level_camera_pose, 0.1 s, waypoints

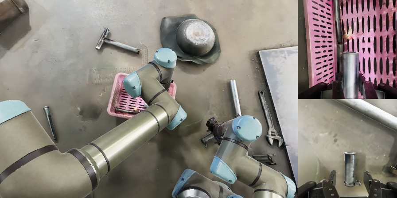R 278 901 64, 0 100 0, 49 0 -87, 54. L 33 924 194, -8 94 -33, 22 34 91, 31. Camera 973, 0 97 24, 100 0 0
R570725266500600500549500413054 L508731299492594467522534591031

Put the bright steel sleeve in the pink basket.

R570725266500600500548500412053 L508733299492594467522534591000
